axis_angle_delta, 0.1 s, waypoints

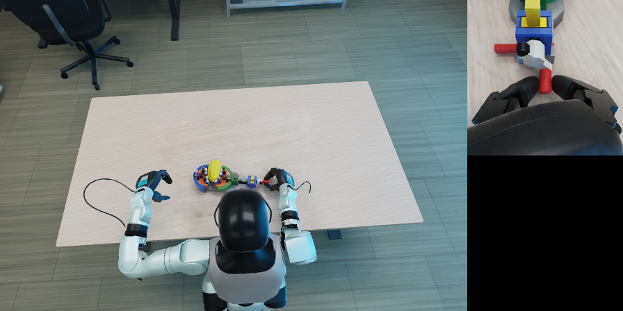R 330 -114 28, 14 71 -69, 98 -18 2, 13, tips -10 72 124, -9 93 122, -47 42 55. L 261 272 174, -3 -49 -87, 100 -7 0, 48, tips 13 51 127, 14 108 132, 46 40 54. Camera -112 27 1105, 47 -1 -88, -5 -100 -2

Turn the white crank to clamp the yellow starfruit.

right position: 0.2 -0.1 0.4; rotation: 0.90 0.43 0.05 0.3; gripper: 3.0; thumb: 0.0 0.0 0.0; index: 0.0 0.0 0.0
left position: 0.0 0.0 -0.1; rotation: 0.78 -0.06 -0.63 0.7; gripper: 5.3; thumb: 0.0 0.1 0.0; index: 0.0 -0.2 0.0; middle: 0.0 0.0 0.0
